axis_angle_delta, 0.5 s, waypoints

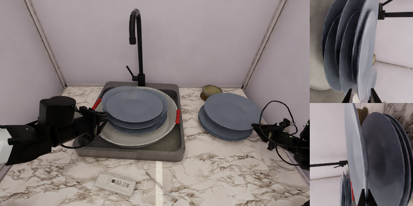R 347 -417 90, 86 43 -27, -20 -20 -96, 3. L 316 174 162, 79 -45 -41, 37 -20 91, 23. Camera -79 1 563, 77 -1 -64, 0 -100 2

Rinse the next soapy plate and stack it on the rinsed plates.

right position: -1.2 0.8 -2.9; rotation: 0.46 0.86 0.20 7.1; gripper: 0.0
left gripper: 2.4
